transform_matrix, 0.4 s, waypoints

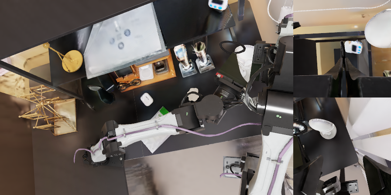R 270 -351 391, 72 -10 -68, -14 -99 0, 76. L 318 -246 334, 85 -52 -2, 0 5 -100, 4. Camera 20 -239 1083, 22 32 -92, 7 -95 -31
right matrix: 0.675 -0.143 0.724 0.270 -0.100 -0.990 -0.102 -0.351 0.731 -0.004 -0.683 0.391; gripper: 0.076
left matrix: -0.523 0.003 0.853 0.318 -0.852 0.046 -0.522 -0.246 -0.041 -0.999 -0.022 0.334; gripper: 0.004

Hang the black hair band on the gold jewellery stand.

right matrix: 0.676 -0.142 0.723 0.270 -0.099 -0.990 -0.101 -0.351 0.730 -0.003 -0.683 0.391
left matrix: -0.405 -0.011 0.914 0.313 -0.914 0.015 -0.405 -0.085 -0.009 -1.000 -0.017 0.386; gripper: 0.000
